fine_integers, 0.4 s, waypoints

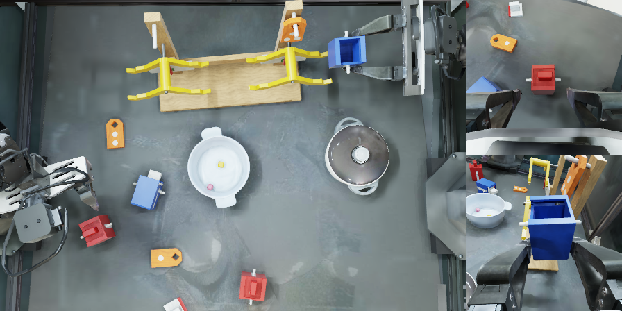R 244 -188 189, -2 96 -26, 97 8 23, 40. L -19 281 98, -52 -23 -82, -41 91 0, 59. Camera -2 -9 857, 12 1 -99, 1 -100 -1
24377,-18794,18938,-12372,-16101,-12069,4003,-1915,28107,9844,5329,-24917,1666,5864

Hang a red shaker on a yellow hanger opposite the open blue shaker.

24462,-18561,18299,-12245,-15723,-12116,0,-1904,28118,9849,5323,-24927,1671,5896
